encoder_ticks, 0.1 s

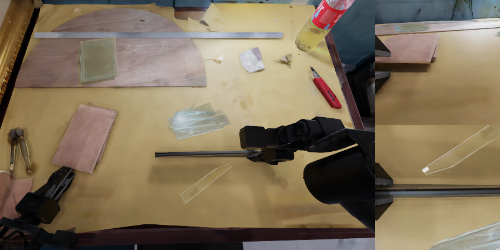R joints 8 -43 30 -131 44 47 80, 259 -178 36, 0 26 -97, 100 0 0, 18. L joints 13 88 -71 -117 -18 28 53, 207 370 24, 87 -23 -44, -43 11 -90, 21. Camera 160 30 572, 33 -3 -94, -2 -100 2
2135,1558,2391,553,2551,2581,2963,18,2191,3048,1245,719,1844,2363,2647,21

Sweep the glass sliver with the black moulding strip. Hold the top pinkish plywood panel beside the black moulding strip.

2135,1558,2391,553,2551,2581,2963,0,2190,3045,1245,721,1841,2362,2646,20
